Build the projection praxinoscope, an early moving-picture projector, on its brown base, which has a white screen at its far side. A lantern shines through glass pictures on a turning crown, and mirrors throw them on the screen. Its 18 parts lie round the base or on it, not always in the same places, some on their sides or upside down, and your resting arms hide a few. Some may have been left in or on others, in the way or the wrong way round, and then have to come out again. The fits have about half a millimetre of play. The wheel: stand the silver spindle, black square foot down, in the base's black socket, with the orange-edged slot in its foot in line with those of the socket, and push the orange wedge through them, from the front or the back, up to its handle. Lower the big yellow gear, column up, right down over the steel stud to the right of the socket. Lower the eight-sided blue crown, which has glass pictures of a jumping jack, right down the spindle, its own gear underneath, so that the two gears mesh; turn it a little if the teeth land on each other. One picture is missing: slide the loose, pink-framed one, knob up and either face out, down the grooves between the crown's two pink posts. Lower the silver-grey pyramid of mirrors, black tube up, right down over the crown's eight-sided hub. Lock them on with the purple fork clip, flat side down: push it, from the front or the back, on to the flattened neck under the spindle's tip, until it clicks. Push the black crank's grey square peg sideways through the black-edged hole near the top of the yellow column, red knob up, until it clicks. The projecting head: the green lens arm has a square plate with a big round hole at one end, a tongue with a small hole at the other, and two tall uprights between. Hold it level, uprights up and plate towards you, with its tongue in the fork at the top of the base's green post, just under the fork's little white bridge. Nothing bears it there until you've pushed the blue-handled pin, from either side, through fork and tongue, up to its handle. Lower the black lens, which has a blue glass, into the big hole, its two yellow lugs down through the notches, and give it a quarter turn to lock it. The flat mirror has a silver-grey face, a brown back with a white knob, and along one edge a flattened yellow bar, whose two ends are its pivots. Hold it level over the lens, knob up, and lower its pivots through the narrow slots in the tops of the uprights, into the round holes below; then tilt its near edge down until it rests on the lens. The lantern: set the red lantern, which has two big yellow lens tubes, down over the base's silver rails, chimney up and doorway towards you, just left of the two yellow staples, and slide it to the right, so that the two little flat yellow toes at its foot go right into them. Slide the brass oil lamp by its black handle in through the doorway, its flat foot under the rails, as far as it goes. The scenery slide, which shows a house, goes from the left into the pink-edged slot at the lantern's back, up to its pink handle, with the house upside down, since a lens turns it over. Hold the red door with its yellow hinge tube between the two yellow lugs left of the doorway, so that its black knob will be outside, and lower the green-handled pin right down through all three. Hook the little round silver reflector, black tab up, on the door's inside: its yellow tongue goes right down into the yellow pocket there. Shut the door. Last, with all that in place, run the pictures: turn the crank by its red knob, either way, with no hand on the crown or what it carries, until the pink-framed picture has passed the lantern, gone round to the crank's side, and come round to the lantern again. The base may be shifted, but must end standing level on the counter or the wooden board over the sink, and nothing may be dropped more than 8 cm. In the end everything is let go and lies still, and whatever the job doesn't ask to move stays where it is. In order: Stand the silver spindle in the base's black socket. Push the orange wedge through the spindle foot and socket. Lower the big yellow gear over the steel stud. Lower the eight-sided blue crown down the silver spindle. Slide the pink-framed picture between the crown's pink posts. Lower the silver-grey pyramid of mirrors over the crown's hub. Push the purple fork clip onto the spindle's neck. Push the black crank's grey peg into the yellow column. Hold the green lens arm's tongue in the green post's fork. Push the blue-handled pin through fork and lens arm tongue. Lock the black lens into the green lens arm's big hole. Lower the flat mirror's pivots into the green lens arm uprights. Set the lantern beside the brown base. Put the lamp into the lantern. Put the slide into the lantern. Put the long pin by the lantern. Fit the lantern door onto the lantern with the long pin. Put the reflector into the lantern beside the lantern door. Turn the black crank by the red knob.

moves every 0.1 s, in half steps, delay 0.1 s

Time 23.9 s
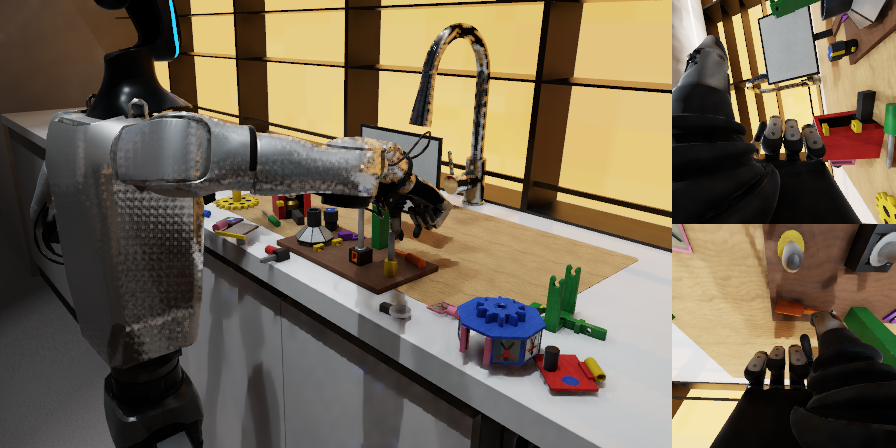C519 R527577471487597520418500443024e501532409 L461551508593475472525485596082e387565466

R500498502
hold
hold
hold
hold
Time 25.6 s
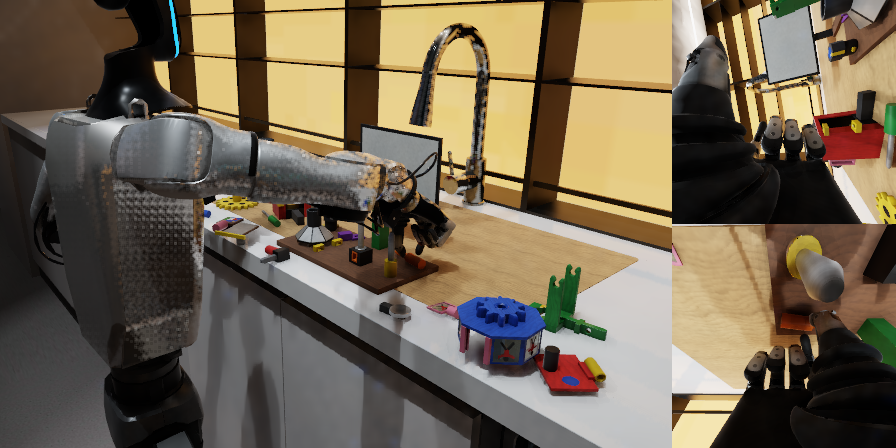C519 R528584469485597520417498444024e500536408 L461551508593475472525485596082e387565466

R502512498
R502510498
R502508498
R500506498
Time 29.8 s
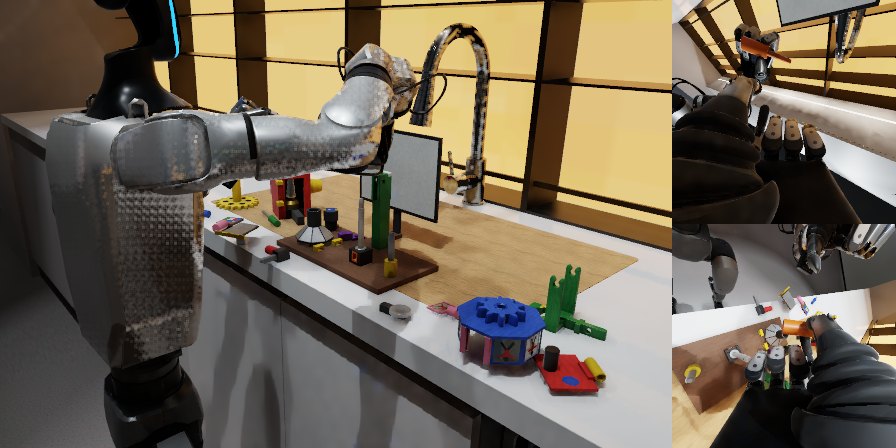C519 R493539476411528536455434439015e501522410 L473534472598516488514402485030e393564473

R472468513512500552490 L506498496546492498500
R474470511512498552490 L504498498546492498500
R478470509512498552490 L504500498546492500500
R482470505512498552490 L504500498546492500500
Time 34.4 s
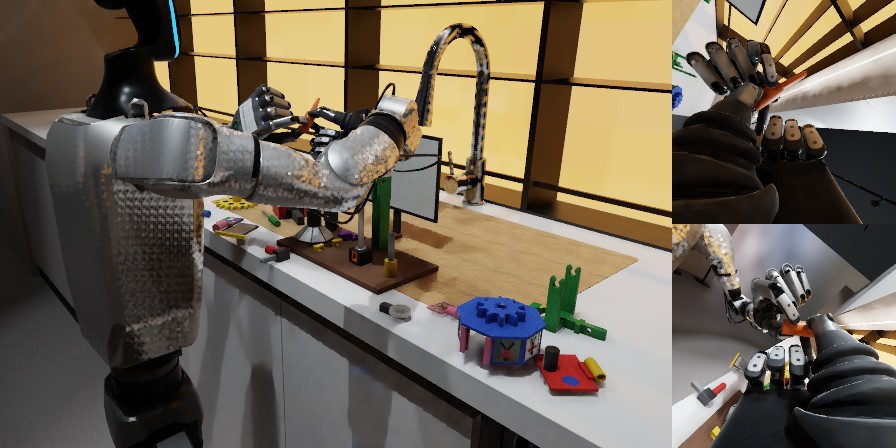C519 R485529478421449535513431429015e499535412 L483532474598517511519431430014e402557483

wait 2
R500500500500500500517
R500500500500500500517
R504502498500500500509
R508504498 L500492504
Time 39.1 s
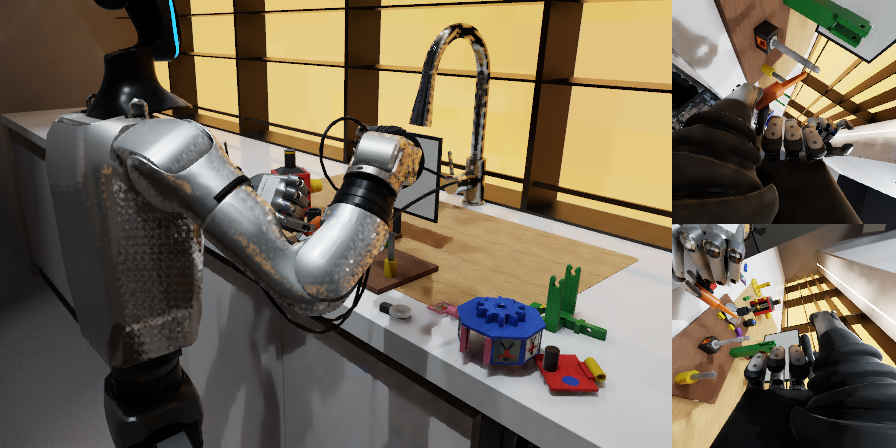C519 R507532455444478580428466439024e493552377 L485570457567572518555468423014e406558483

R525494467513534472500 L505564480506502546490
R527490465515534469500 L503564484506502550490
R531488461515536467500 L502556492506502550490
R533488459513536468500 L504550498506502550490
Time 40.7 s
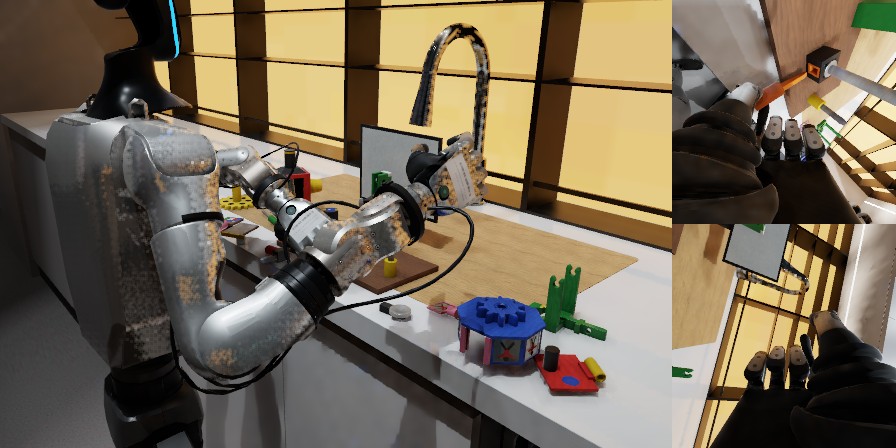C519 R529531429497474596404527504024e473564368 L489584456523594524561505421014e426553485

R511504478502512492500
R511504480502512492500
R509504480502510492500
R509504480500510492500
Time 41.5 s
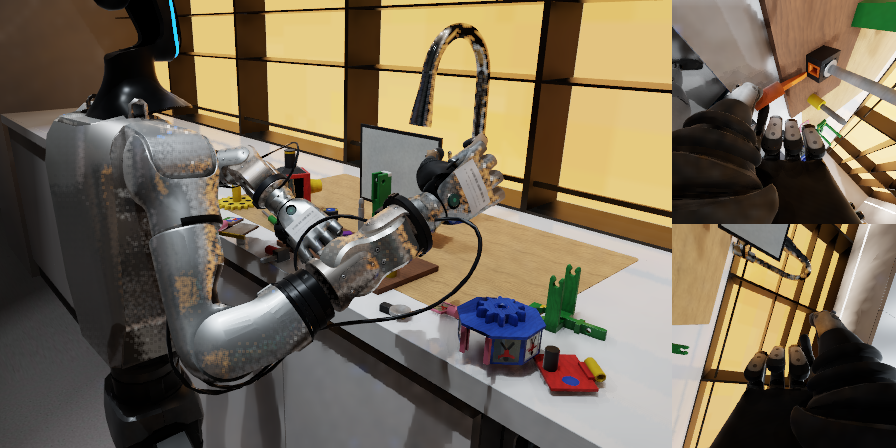C519 R533531424504471596407534515024e471565369 L489584456523594524561505421014e426553485

R498502494
R498502496
R498502496
R498502496
R498502496
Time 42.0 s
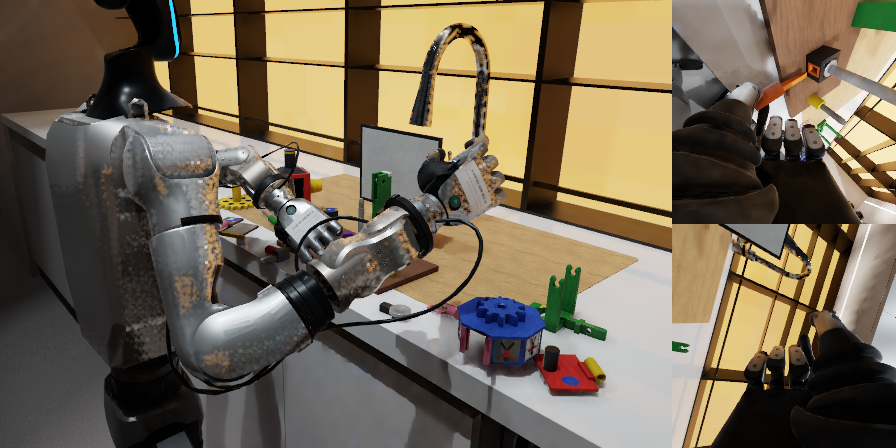C519 R533531423505471596407534515024e471565369 L489584456523594524561505421014e426553485

hold
hold
hold
hold
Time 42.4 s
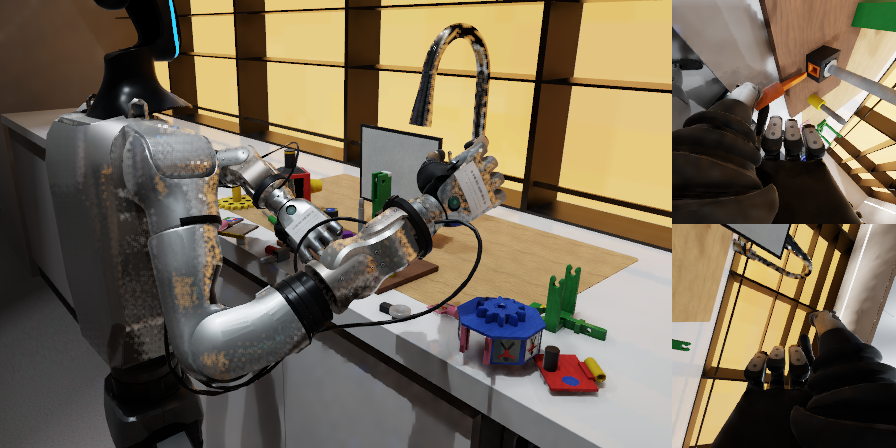C519 R533531423505471596408535515024e471565368 L489584456523594524561505421014e426553485

hold
L504500504502500498490
L508498508502498496490
L508500508
L506500504
L504498502
hold
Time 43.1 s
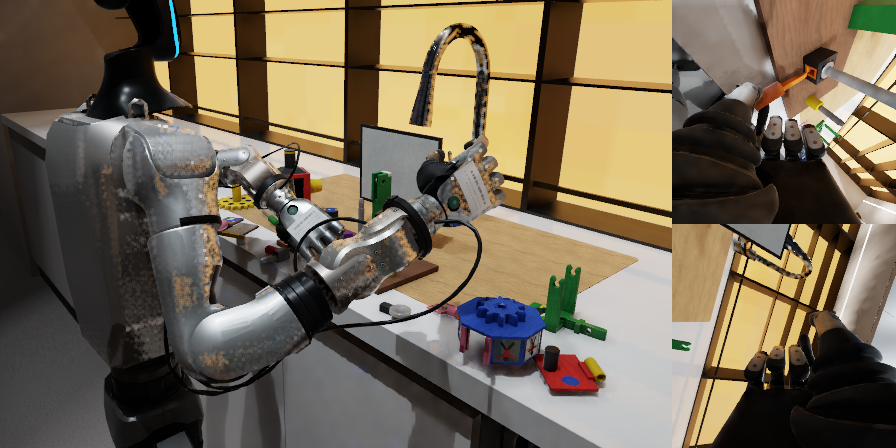C519 R533531423505471596408535515024e471565368 L490584456524594525562505421014e426553485

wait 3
L502500504
L502500504
L504500504
L504500504
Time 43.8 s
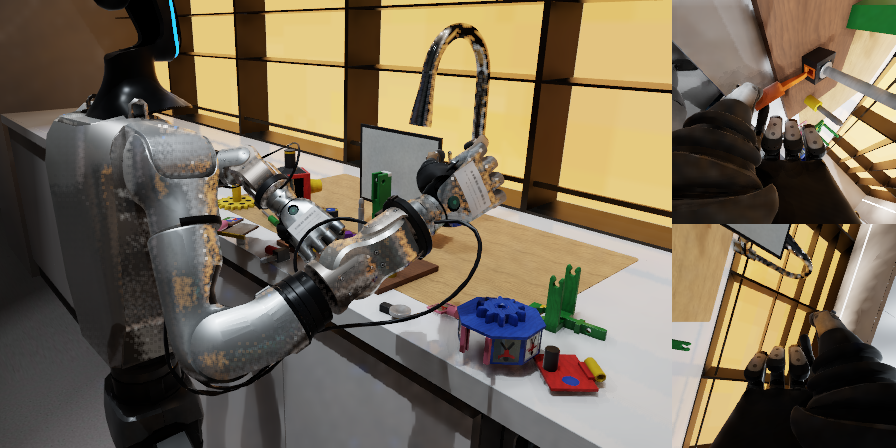C519 R533531423505471596408535515024e471565368 L490584457524594525562505422014e426553485

L504500504
hold
L502500502
hold
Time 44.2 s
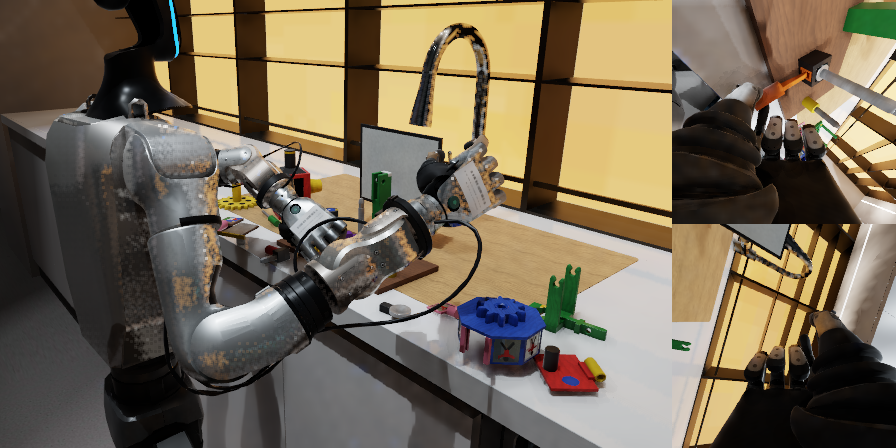C519 R533531423505471596408535515024e471565368 L491584458525594525563505422014e427552485

L502500502
hold
L502500502
L504502502
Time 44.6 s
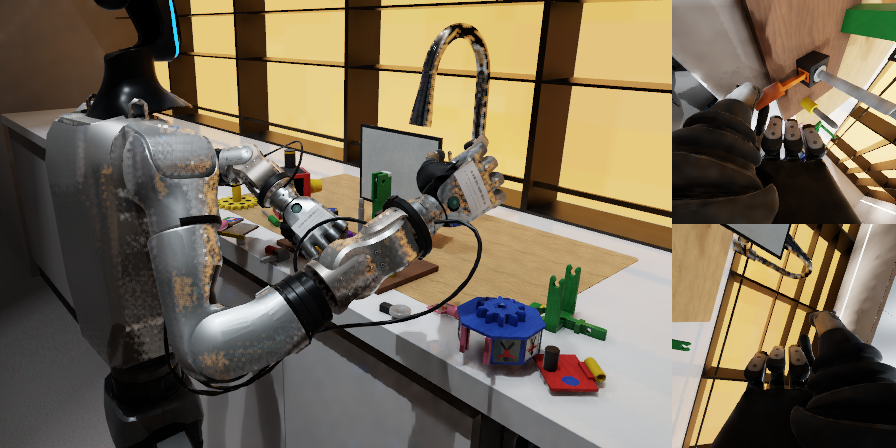C519 R533531423505471596408535515024e471565368 L491584458525594525563505422014e427552485

L506502504
L508502506
L508502508
L510500510
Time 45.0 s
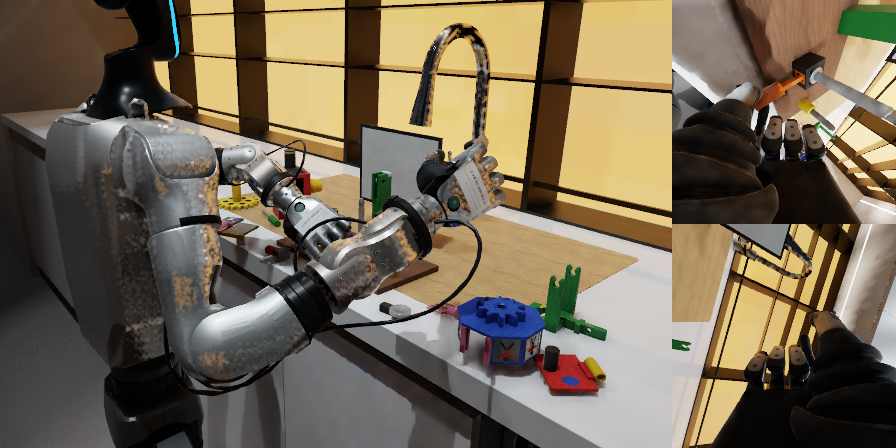C519 R533531423505471596408535515024e471565368 L493584459525594525563505422014e428551485

L510500508
L510500510
L510502510
L510500508
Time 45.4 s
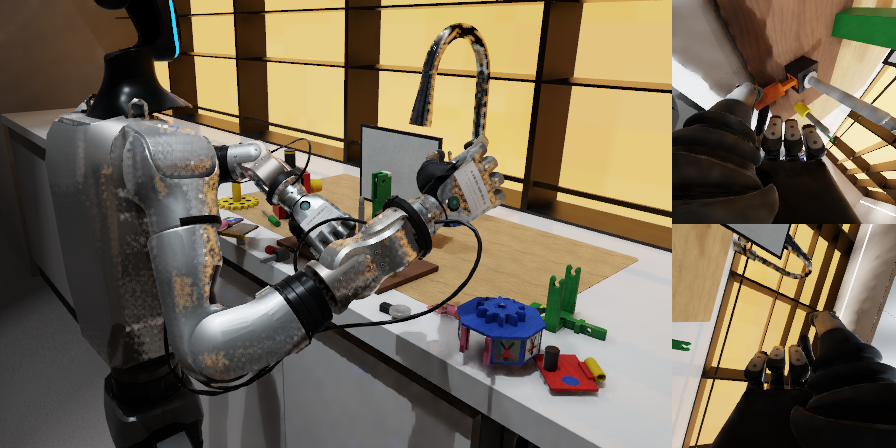C519 R533531423505471596408535515024e471565368 L495583461525594525562505422014e429550485

L510500510
L510500510
L510500508
L510502510
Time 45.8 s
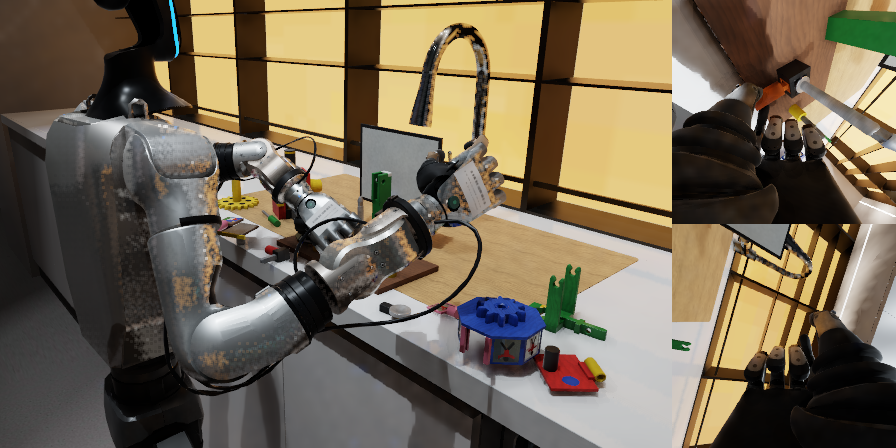C519 R533531423505471596408535515024e471565368 L497583462525594525562505422014e431549484

L510502510
L508500508
L500500500
L500500500500500500490
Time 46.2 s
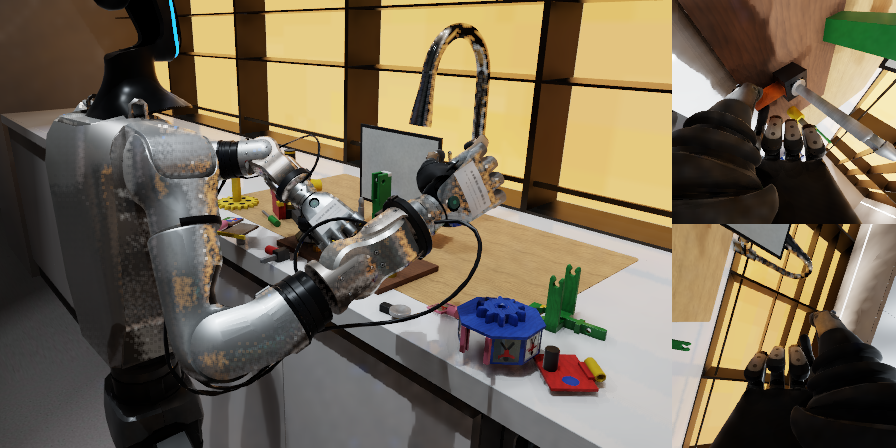C519 R533531423505471596408535515024e471565368 L497583463524594524561505421014e432548484

hold
hold
hold
L502500500500500500517
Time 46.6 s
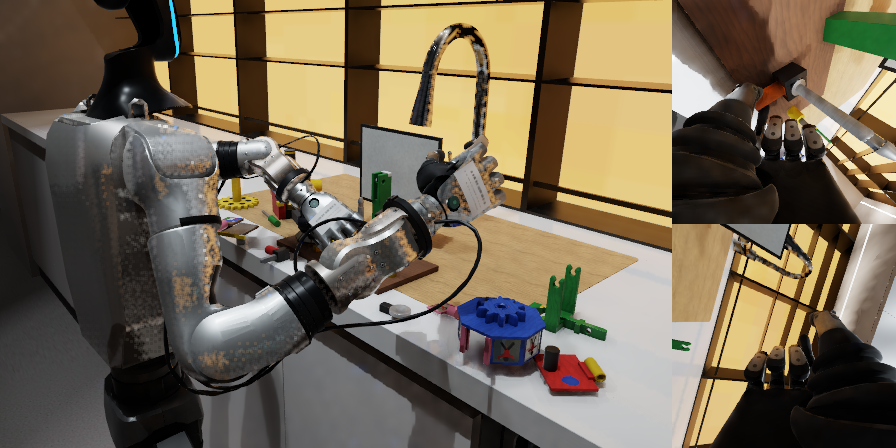C519 R533531423505471596408535515024e471565368 L497583463524594524561505421014e432548484

L502500500500500500517
L502500500500500500510
hold
hold
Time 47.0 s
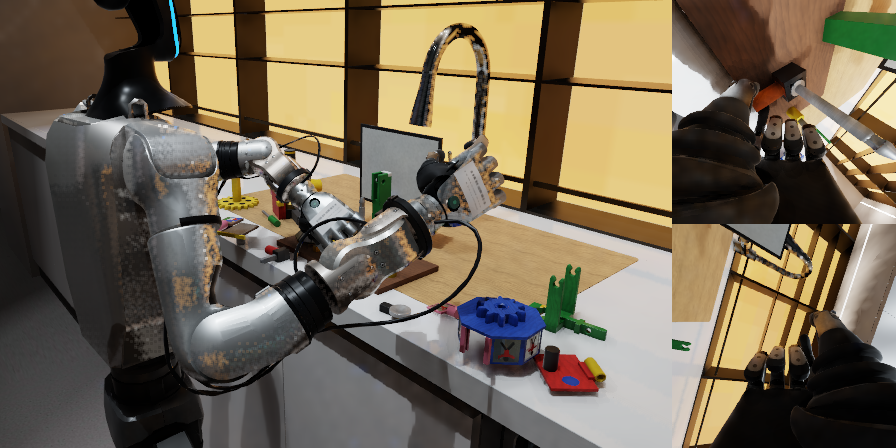C519 R533531423505471596408535515024e471565368 L498584463524594524562505421023e432548484

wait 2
L498496498
L496490498
L494480494
L492472494
L490464490
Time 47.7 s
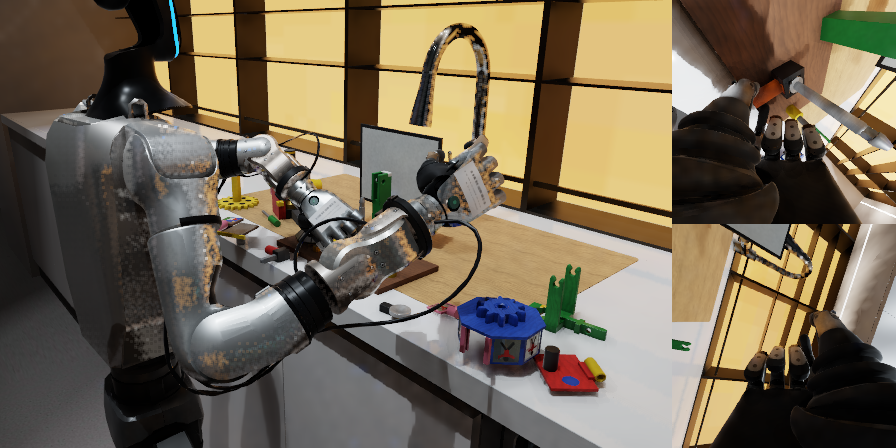C519 R533531423505471596408535515024e471565368 L497582463524594525562505421023e432548485

L488460490
L490470492
L494486494
L496496498
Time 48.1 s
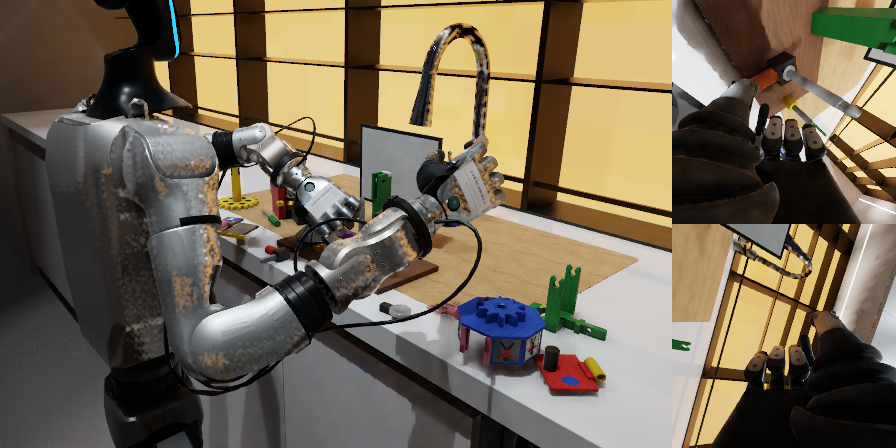C519 R533531423505471596408535515024e471565368 L496576462524594525561505421023e432546486

hold
hold
hold
hold
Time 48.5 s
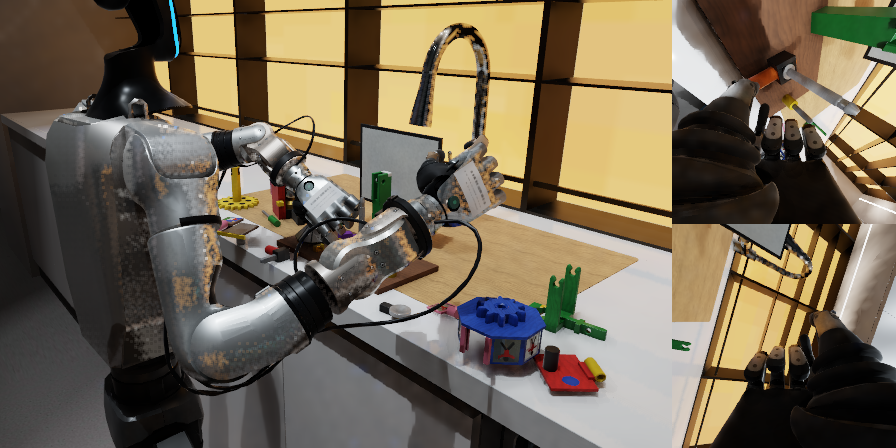C519 R533531423505471596408535515024e471565368 L496576461524594525561505421023e431546486

hold
hold
L488496502494486498505
L476490505486472494505
L468482509480464489500
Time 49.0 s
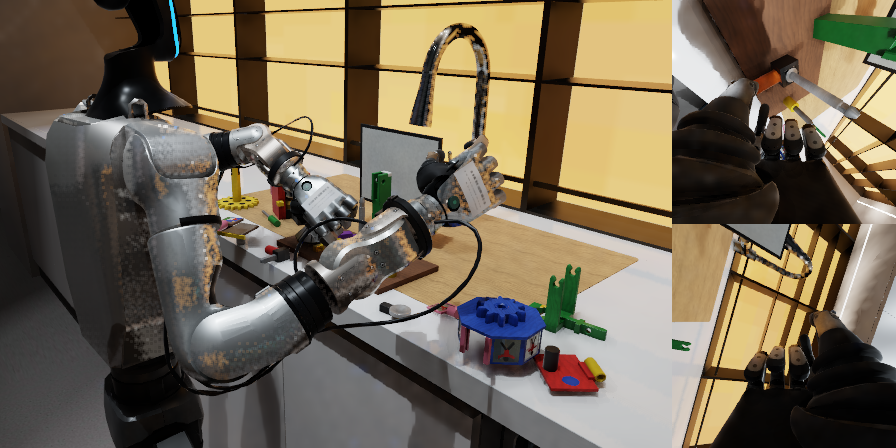C519 R533531423505471596408535515024e471565368 L494577462523594524565504424025e429547486

L470472513480462487500
L471470521482462487500
L471470525480462487500
L471472535480462487500
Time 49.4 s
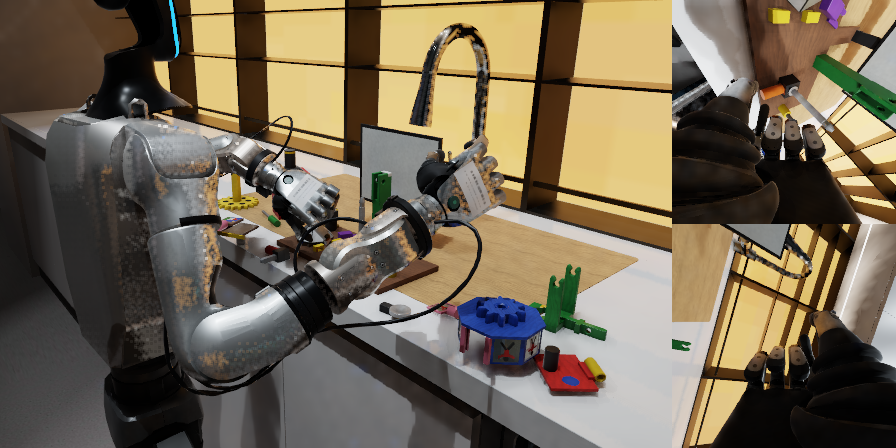C519 R533531423505471596408535515024e471565368 L487574465522596518581492442026e418552486

L471470541482462487500
L470470549482462487500
L468472551482462487500
L468474557480462487500
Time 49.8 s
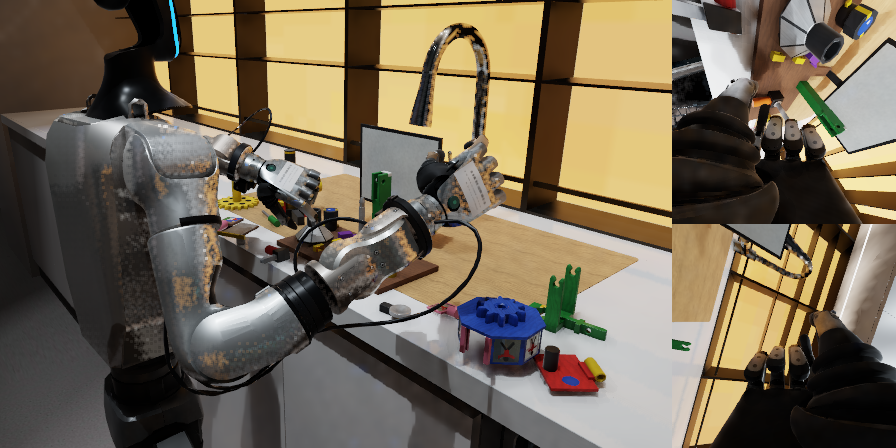C519 R533531423505471596408535515024e471565368 L481571473524596512592481464026e406554486

L468472559480462487500
L466472567482460487500
L466472569482460487500
L467474573482462487500
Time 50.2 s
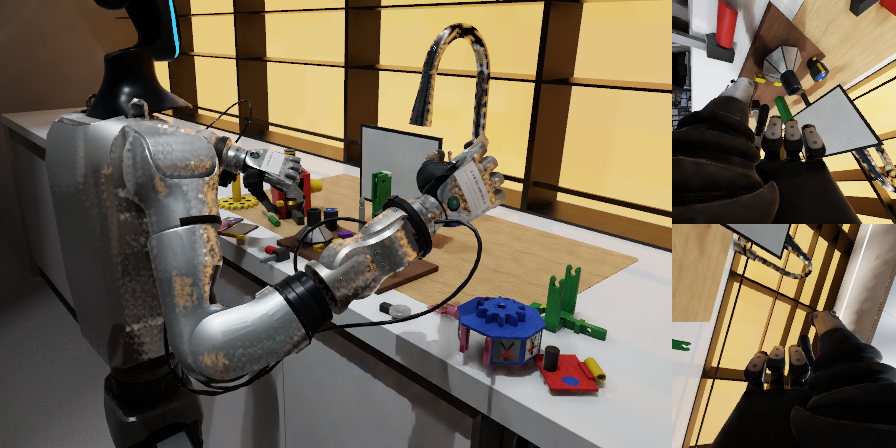C519 R533531423505471596408535515024e471565368 L475567484527596506596473490026e396552484

L467474575482462487500
L478482555488474490500
L476484555488472492500
L470486563486470492500
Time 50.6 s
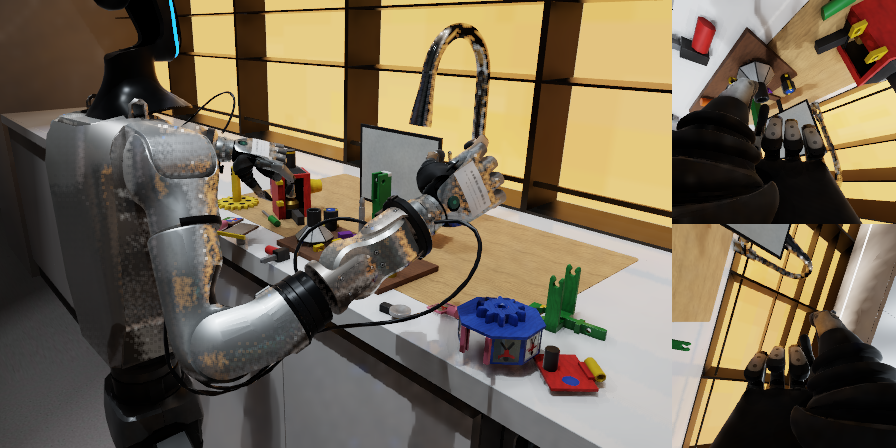C519 R533531423505471596408535515024e471565368 L469563495533594502593467513026e390551482

L474490553490474494500
L474488557490472492500
L470488565486468492500
L474492557488474494500
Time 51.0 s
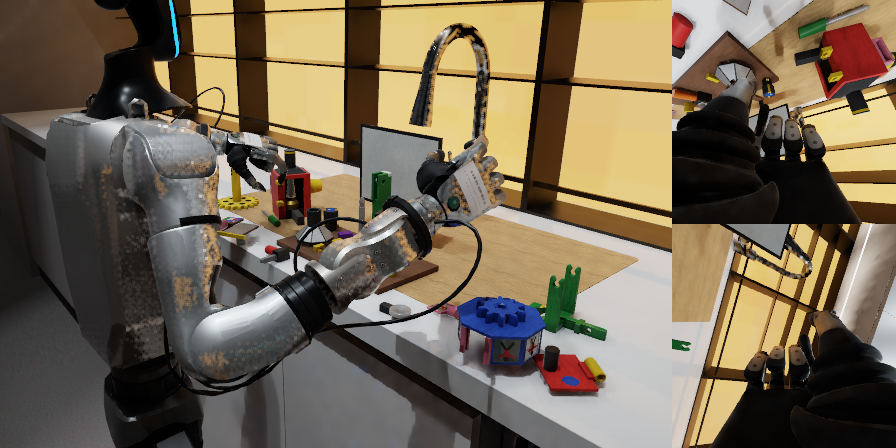C519 R533531423505471596408535515024e471565368 L466561503536593500589465529026e388550481

L472492559488474494500
L466494567486470496500
L470496555488474496500
L468496559488472496500
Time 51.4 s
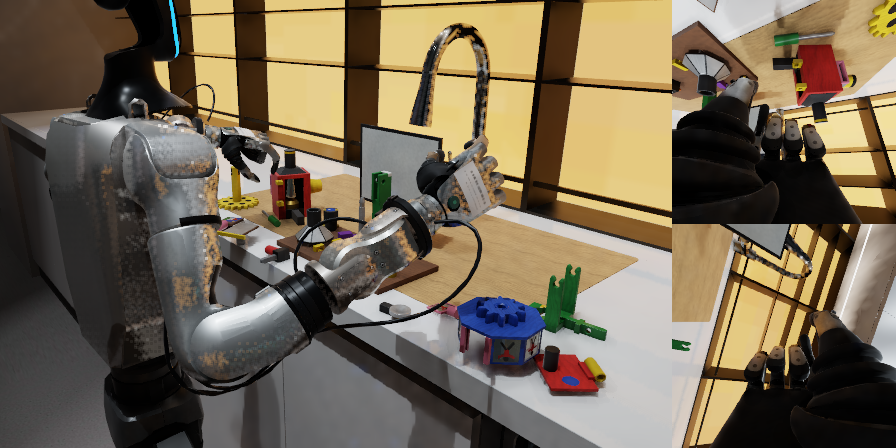C519 R533531423505471596408535515024e471565368 L461560513540592498582465546026e387549481

L464494565486468494500
L470498555488472496500
L470496557488472496500
L466496565484468495500
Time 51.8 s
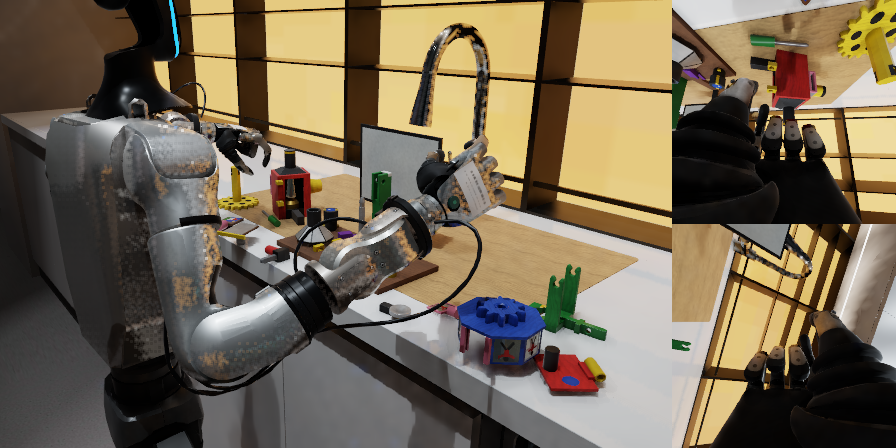C519 R533531423505471596408535515024e471565368 L457558522544590498572467561026e388549481

L472498551488474496500
L470502553488472496500
L466502559486468496500
L460502571480460495500
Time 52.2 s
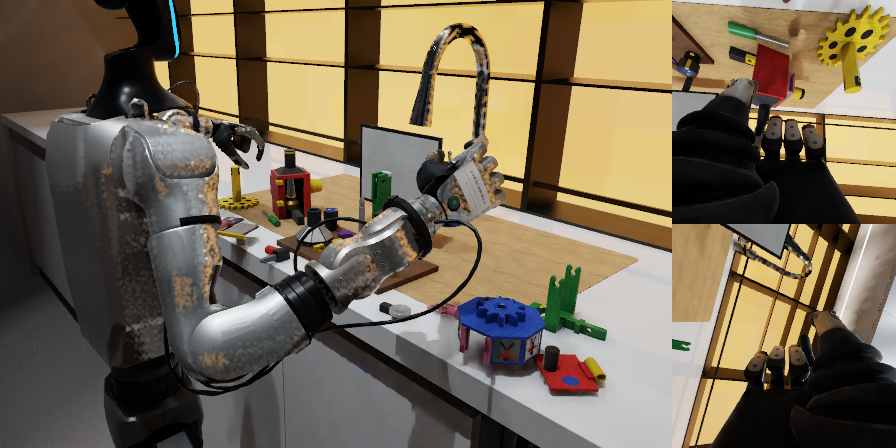C519 R533531423505471596408535515024e471565368 L453557532548588498560469574026e390549482

L458510569478460495500
L460514567478458495500
L460518563478458495500
L462522559478458495500
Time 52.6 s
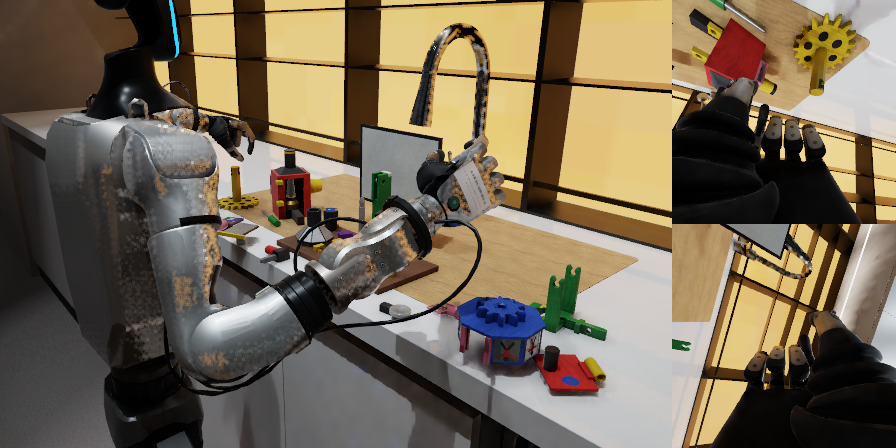C519 R533531423505471596408535515024e471565368 L448556544554584499539477589026e394548485

L462524553480462497500
L471520535486472502500
L473520529488476502500
L477520527488476502500
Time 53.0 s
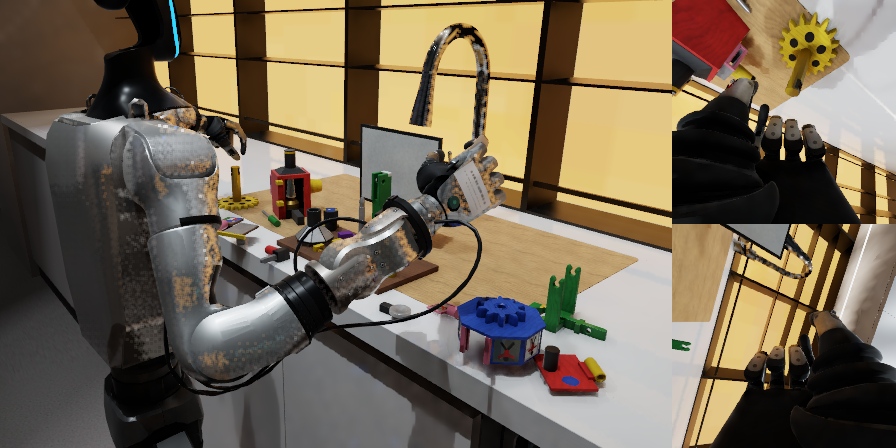C519 R533531423505471596408535515024e471565368 L444558552558581500520486597026e398547487

L479520527488476500500
L481518519492482504500
L482518515494484504500
L484514515494486504500
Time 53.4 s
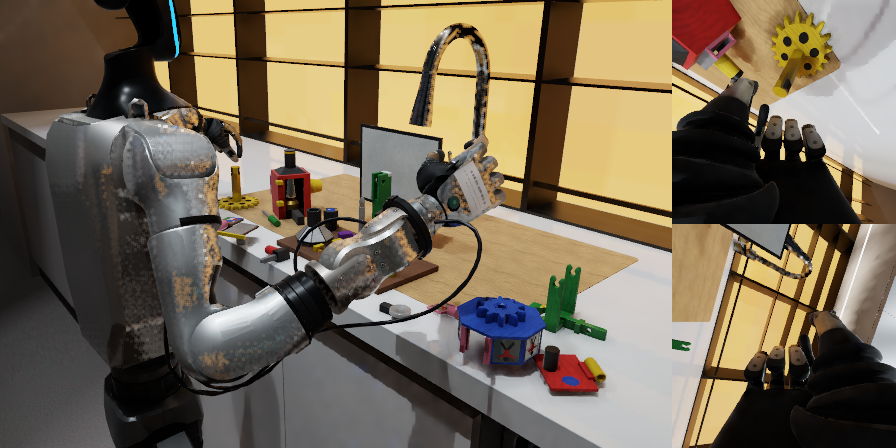C519 R533531423505471596408535515024e471565368 L442560555560580501508492599026e401547488

L486514514494484504500
L484516515494484504500
L484518515494484504500
L486512510496488504500
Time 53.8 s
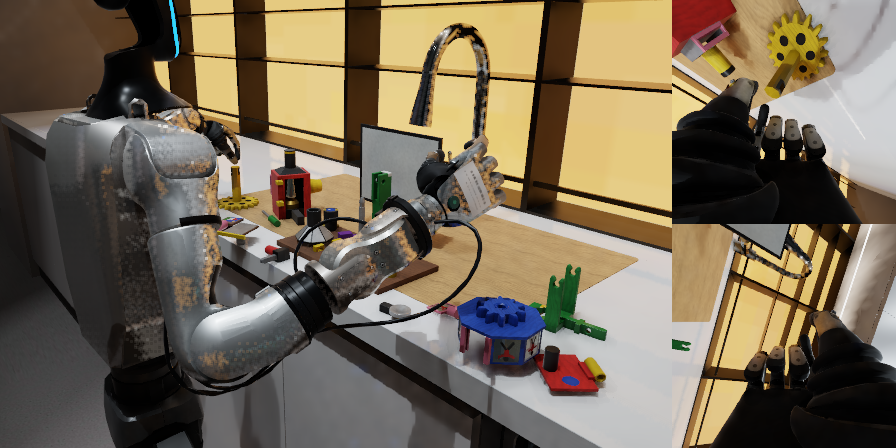C519 R533531423505471596408535515024e471565368 L441562557561579503499497600026e403546489

L490508506500492506500
L492504504502496508500
L494502504502498508500
L496500502502500508500
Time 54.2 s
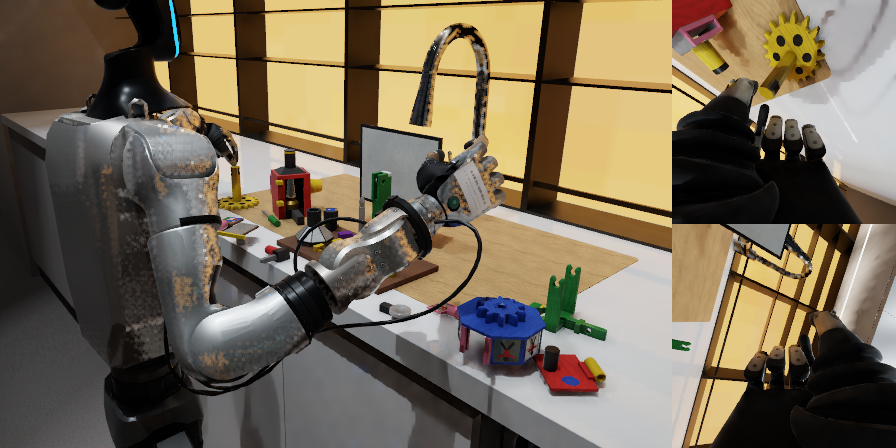C519 R533531423505471596408535515024e471565368 L440563558562579503495500600026e405546489

L494502502502500508500
L496500502
hold
hold
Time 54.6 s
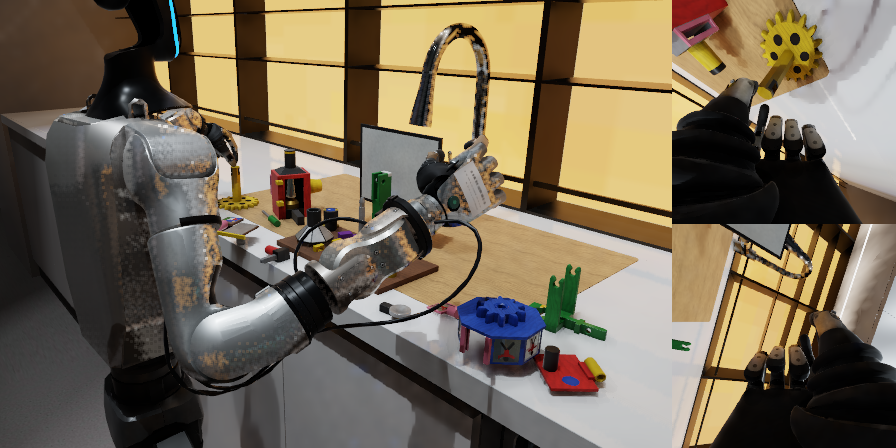C519 R533531423505471596408535515024e471565368 L439563559560580504495499600026e405546489

hold
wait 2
L498512502502500500500
L496524502504500502500
L496520502
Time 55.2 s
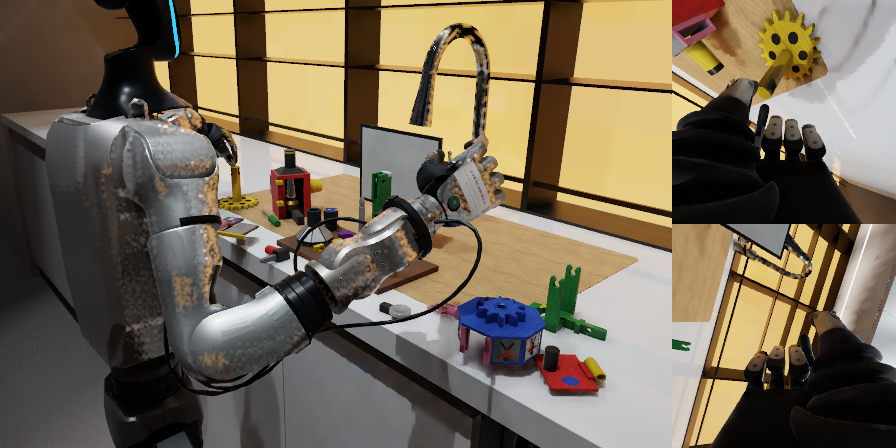C519 R533531423505471596408535515024e471565368 L439564559559581505495498600026e405546489

L500520502
L502520502
L502520502
L502518500
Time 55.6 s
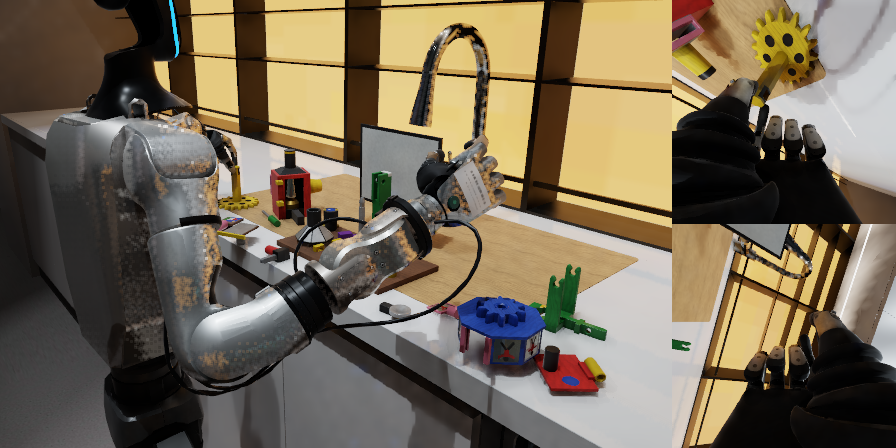C519 R533531423505471596408535515024e471565368 L439567559558581506495497600026e405548488

L502520500
L504516500
L502516500
L502516500
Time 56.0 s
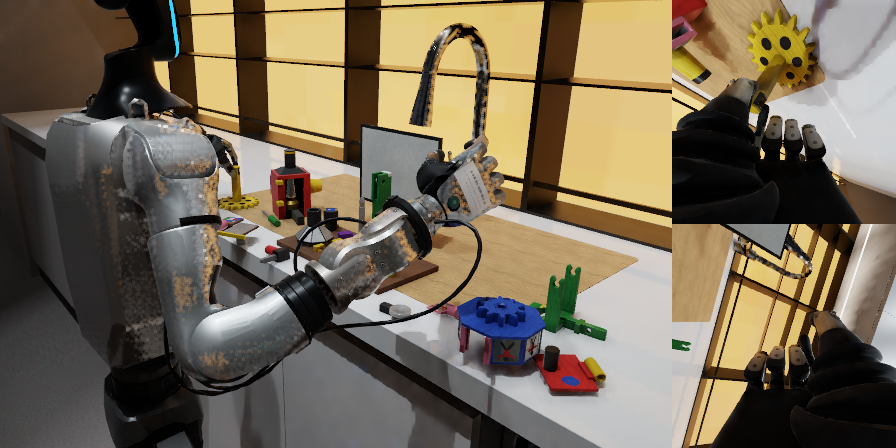C519 R533531423505471596408535515024e471565368 L439570559558581506495497600026e405548488

L504514500
L504512500
L504508498
L504506498
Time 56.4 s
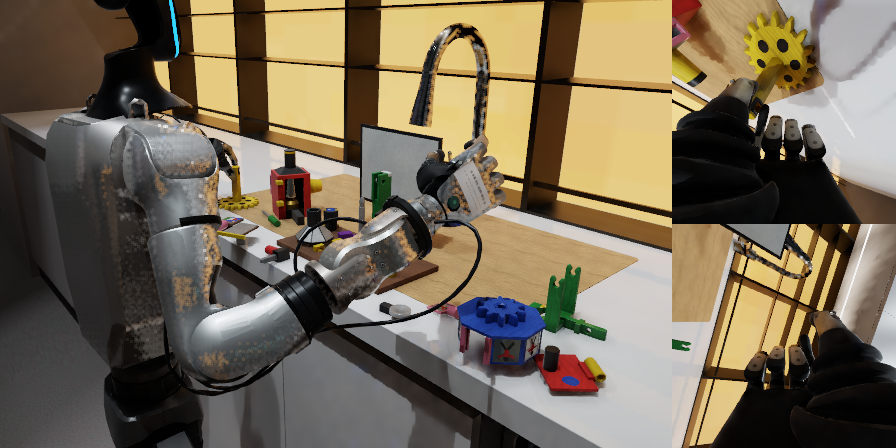C519 R533531423505471596408535515024e471565368 L439572560558581506495497600026e406549488

L504504498500500500472
L504504498500500500472
L504504498500500500485
L504502498500500500485
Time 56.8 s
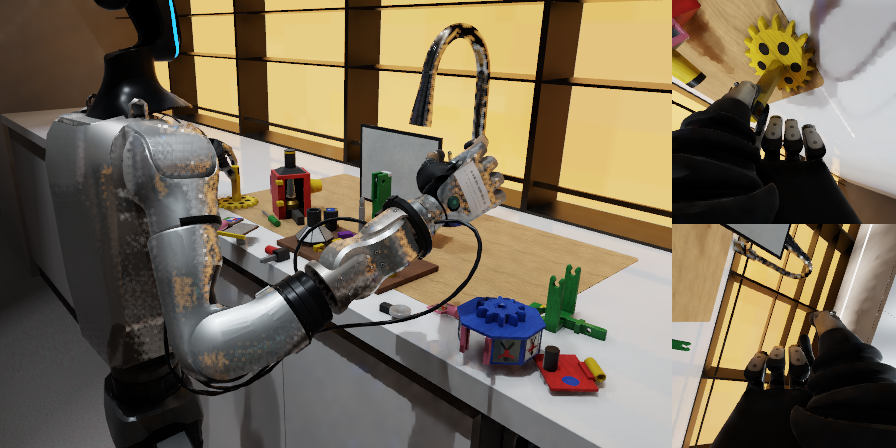C519 R533531423505471596408535515024e471565368 L439572560558581506494497600018e406549488

L502502500500500500485
hold
hold
hold
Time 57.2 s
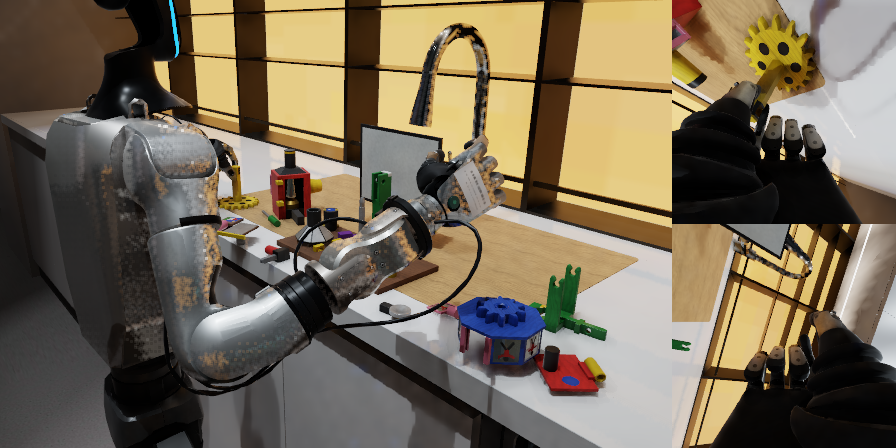C519 R533531423505471596408535515024e471565368 L439572559558581506495496600018e406549488

hold
L500478500
L500456500
L497438484502510494490
L495432472504518490490
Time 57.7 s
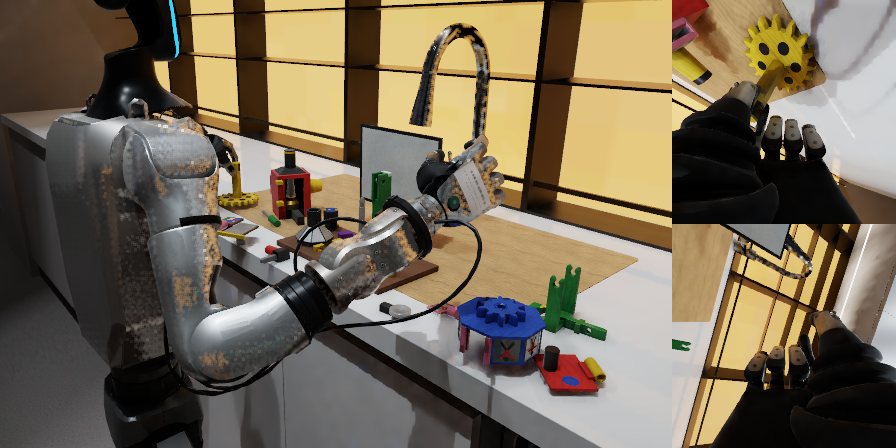C519 R533531423505471596408535515024e471565368 L439569559558582505495497600018e405548488

L508418446501528480490
L522404427501534474490
L533402411499536472490
L539404405499534472490
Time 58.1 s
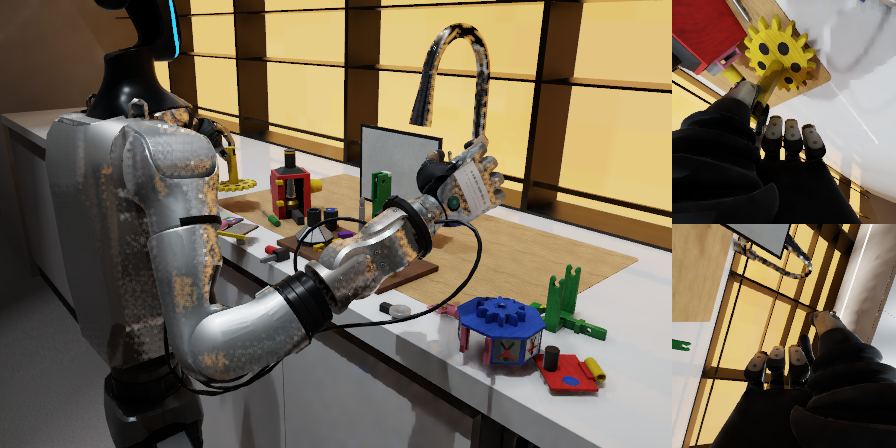C519 R533531423505471596408535515024e471565368 L439558549564577494511498599018e397548486

L539418413499526476490
L533434423499520482490
L532446429497518484490
L518468453498512490490
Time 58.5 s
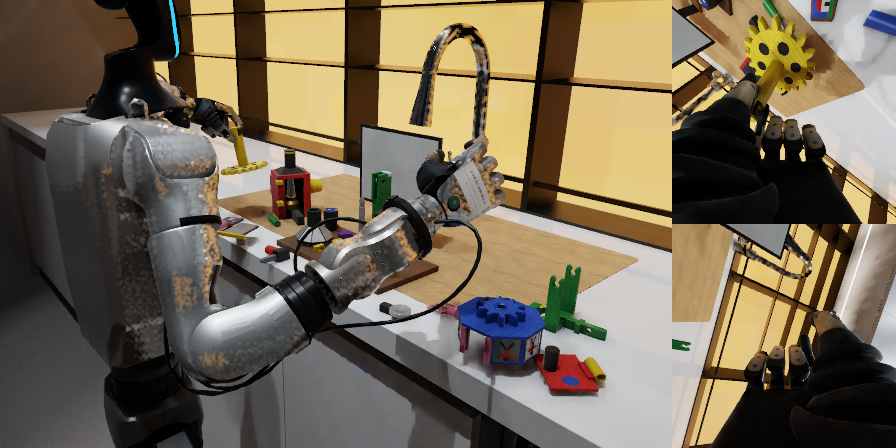C519 R533531423505471596408535515024e471565368 L447544533571568481528497596018e393548484

L520472455496510490490
L524472447494512490490
L534466435494514488490e498492502
L520476455496510492490e496492502
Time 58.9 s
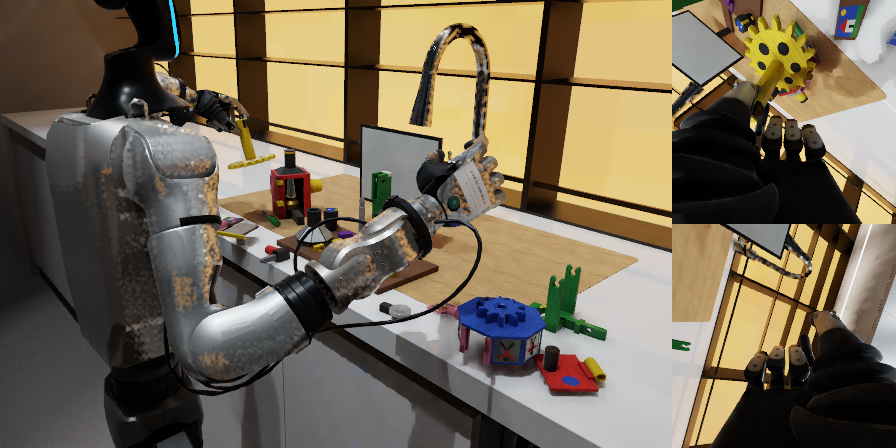C519 R533531423505471596408535515024e471565368 L451539524573563474535497594018e393548485

L524482455496510492490
L530478449496510490490
L540474435496514490490
L525486457496510494490
